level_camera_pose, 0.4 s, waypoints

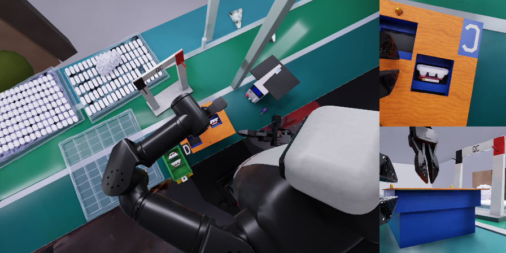R 274 814 126, -99 0 16, 0 100 0, 20. L 76 783 171, 21 97 14, 57 0 -82, 13. Camera 927, 0 98 19, 100 0 0
R568704281401500516500600500020 L519696293521597514557500418013

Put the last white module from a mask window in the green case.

L532696298493599514543516411013
